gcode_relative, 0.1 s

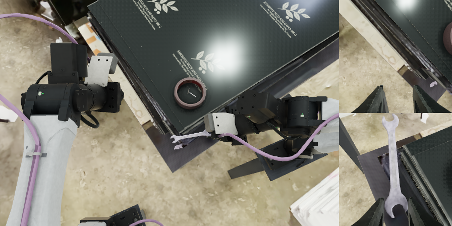R 135 -68 130, 26 66 -70, 96 -27 9, 23. L 302 140 228, 28 -39 -88, -53 -82 20, 30. Camera 25 106 814, 29 -12 -95, -39 -92 0

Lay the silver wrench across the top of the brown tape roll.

T1 G91 G1 X3.8 Y-0.8 Z2.8 A0.1 B0.1 C-0.7 S18.1
T2 G91 G1 X0.1 Y8.0 Z3.3 A0.2 B-0.1 C1.2 S29.1
